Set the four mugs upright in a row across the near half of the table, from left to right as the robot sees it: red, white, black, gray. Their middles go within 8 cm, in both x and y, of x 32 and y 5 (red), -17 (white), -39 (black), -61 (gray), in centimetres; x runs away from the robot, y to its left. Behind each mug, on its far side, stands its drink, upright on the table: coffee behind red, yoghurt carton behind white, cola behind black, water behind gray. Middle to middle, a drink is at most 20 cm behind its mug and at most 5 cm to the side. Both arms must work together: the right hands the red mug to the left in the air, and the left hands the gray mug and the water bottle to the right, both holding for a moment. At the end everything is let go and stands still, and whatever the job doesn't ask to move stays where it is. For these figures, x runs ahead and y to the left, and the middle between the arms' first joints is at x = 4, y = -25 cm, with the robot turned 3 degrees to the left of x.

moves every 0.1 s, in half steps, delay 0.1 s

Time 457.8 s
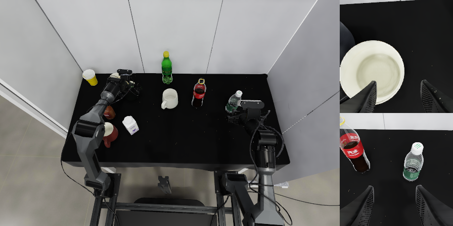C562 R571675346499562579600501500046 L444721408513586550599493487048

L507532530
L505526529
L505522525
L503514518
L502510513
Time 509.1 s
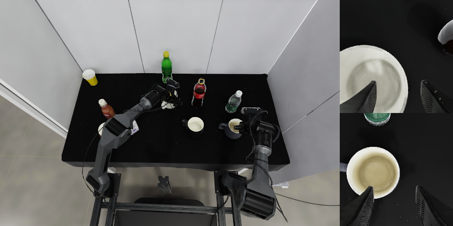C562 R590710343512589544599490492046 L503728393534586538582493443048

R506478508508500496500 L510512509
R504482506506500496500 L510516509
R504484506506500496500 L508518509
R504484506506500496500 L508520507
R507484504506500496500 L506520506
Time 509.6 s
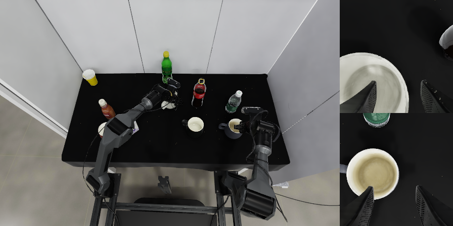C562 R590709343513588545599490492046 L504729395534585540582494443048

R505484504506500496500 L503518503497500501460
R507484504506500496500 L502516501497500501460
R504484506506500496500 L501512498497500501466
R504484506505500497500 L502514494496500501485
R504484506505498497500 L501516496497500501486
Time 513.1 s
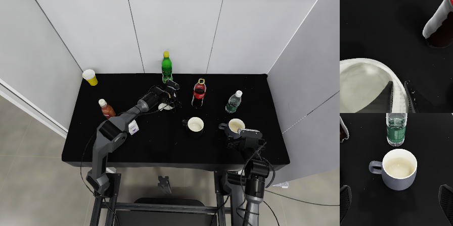C562 R576697325511564576599497488098 L503722385536586537580493440011

R488514486501494503500 L496434429512510489490
R502516494 L491434432512510489490
R505516497 L483436436512508489490
R505514497 L476438438512508489490
R505514497 L473440441512506489490
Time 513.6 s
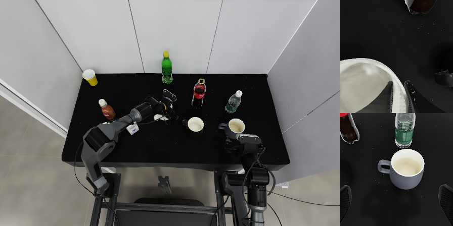C562 R573696322507561579600500492098 L496721366536587533576493436011

R503514499 L467446445512504489490
R503514499494502498500 L462450448512504489490
R503516499494500498500 L461456452512502489490
R501514498 L468478462512502489490
R501514498 L479496474512500489490
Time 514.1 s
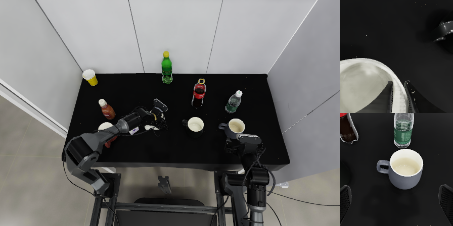C562 R573696322507561579600499492098 L486722354536588531575493435011

R501514498 L490504484512500489490
R504514499 L501490496513500487490
R504514499494502498500 L508482502512500489490
R505514497494502498500 L510478508509502490490
R503514499 L512480508509500492490
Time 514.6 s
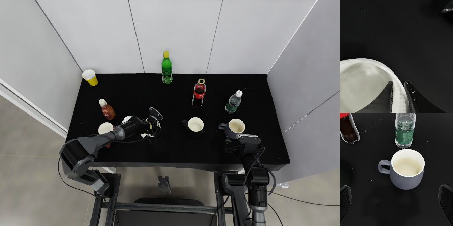C562 R573696322507561579600500492098 L481730348535589530575493435011

R503514499 L512480508506500494490
R501514498 L510484508506500494490
R501514498 L509490505504502495490
R501514498 L508494502
R500514500 L506500502503500499490
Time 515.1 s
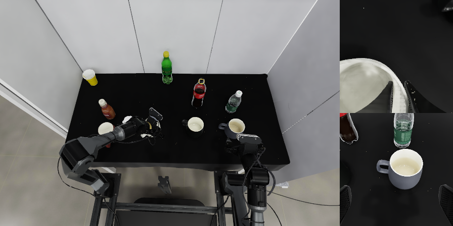C562 R573696322507561579600499492098 L481730348535588531575493434011

R500514500 L504506501
R500514500 L504504499
R501514498 L504504499
R501514498 L504504499
R500514500 L504504499
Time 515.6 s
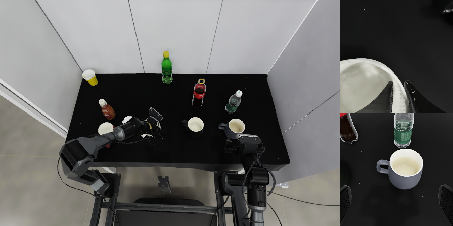C562 R573697322507561579600499492098 L481730348536588532576493435011

R500514500 L504504499
R500512500 L503504499
R501512498 L503504499
R501512498 L504504499
R500512500 L503504499
R500512500 L503504499
R500512500 L503504499
R500512500 L504504499
R500512500 L503504499
R500512500 L503504499
R500512500 L503504499
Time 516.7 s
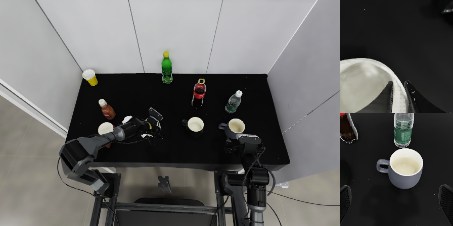C562 R573697322507561579600499492098 L481730348536588532576493435011

R500510500 L503504499
R500506500 L503504499
L503504497
L503504499
L504504499
L503504499500502500536
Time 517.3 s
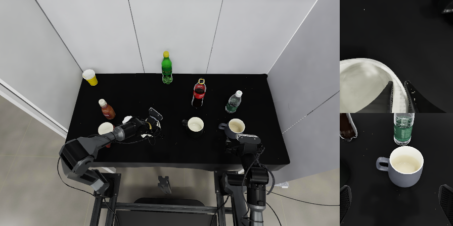C562 R573698322507562578600499492098 L481730348536588532576493435011

L503504499500502500536
L503502499500502500527
L501502496497500501507
L499502496
L499502496
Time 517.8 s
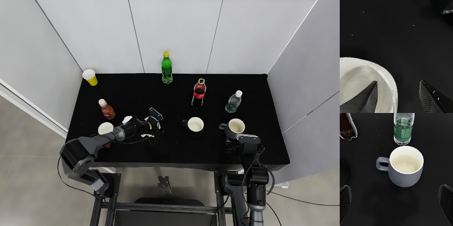C562 R573698322507562578600499492098 L482731349536587532575493434045

L499502496
L499502496
L499502496
L493488489
L486474485
L474438477498510499500
L464404469501520498500
L457384471504526495500
L454372479508528490500
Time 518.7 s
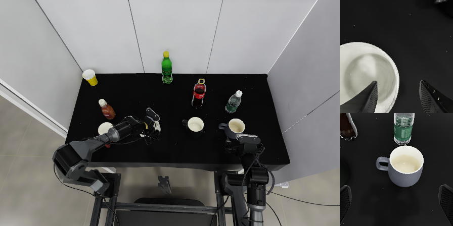C562 R573698322507562578600499492098 L476722343536590526570492429045

L442394496511522491540
L432418507513516492540
L437440513513510492536
L434456516513506494517
L427468516511504497506
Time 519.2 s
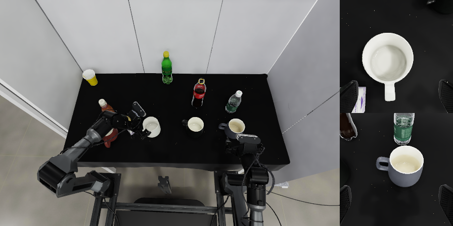C562 R573698322507562578600499492098 L463709344542587525562493422093

L428478514511504499500
L424484513510504501500
L427486512510502501500
L436488511511502499500
L456486507509502499500
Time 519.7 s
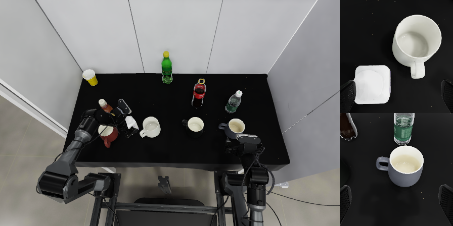C562 R573698322507562578600499492098 L445709347541587528562496422096

L467494506509498499500
L473498506506496500500
L475500505506494500500
L479498508506494500500
L482496509508496501500
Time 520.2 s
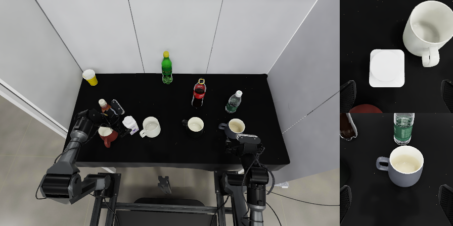C562 R573698322507562578600499492098 L440711347540587528564496423096

L484494512508496501500
L486494512509496499500
L486496512509494499500
L486496512508494501500
L490494511508496501500
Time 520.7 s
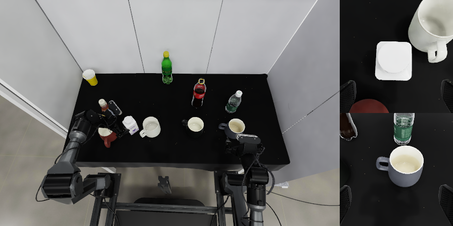C562 R573698322507562578600499492098 L436713348539587530566496425096

L494490511508498501500
L497490510506498500500
L499488508506498500500
L499488508506498500500
L499488508506498500500
L499488508506498500500
L499488510506498500500
L497488510506498500500
L497488510506498500500
L499488508506500500500
L499488508506500500500
L499488508506498500500
L514510521509498497484
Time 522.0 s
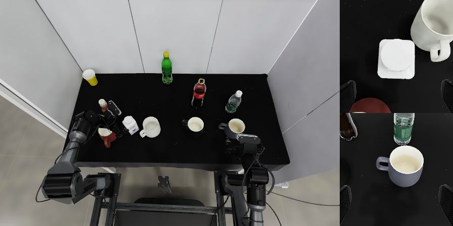C562 R573698322507562578600499492098 L436713348538587530566497425096

L526526531511498497484
L527530534511498497492
L526526531509498497500
L522522530509498497500
L521520526509500499500
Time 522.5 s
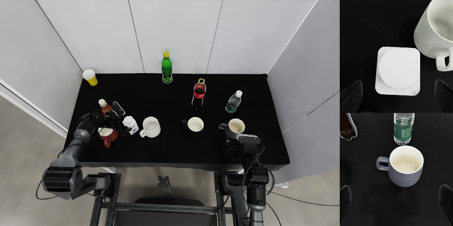C562 R573698322507562578600499492098 L439720352539586532567498426081

L518514523509500499500
L515508520509500499500
L511504518507500498500
L511504518506500500500
L512504516506500500500
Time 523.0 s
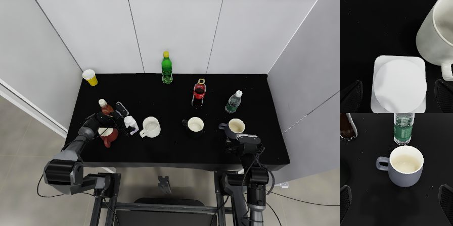C562 R573698322507562578600499492098 L442725354539586533567498426081

L510504516506500500500
L510504516506498500500
L506498513507498498460
L505494510507500498460
L503490509507500498460
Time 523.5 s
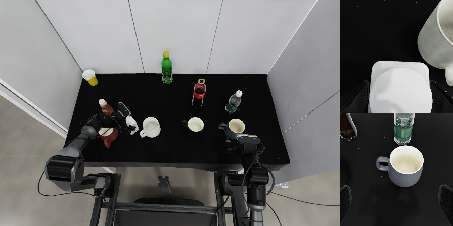C562 R573698322507562578600499492098 L443727355539586533567498426060

L501490509506500500460
L501490509506498500460
L501490509506498500460
L501490509
L501490509
L501490509
L501490509
L501492509
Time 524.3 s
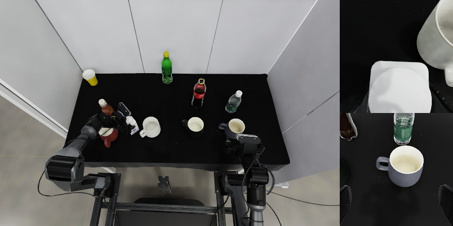C562 R573698322507562578600499492098 L444727355540585534566499425052

L501492509
L500492506
L500492506
L498492506
L498492506
L498492506
L498492506
L498492506
L498494506
L499494504
L499494504
L501474511505500497490
L501456515509500497490
L509424537509490497490
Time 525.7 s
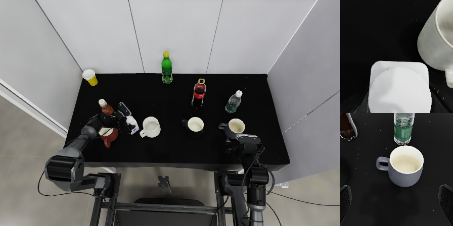C562 R573698322507562578600499492098 L444726356540585536566501425052

L516400554507484498490
L524418569503478497490
L528448574501476498490
L530480575496478499490
L537492573496480499490
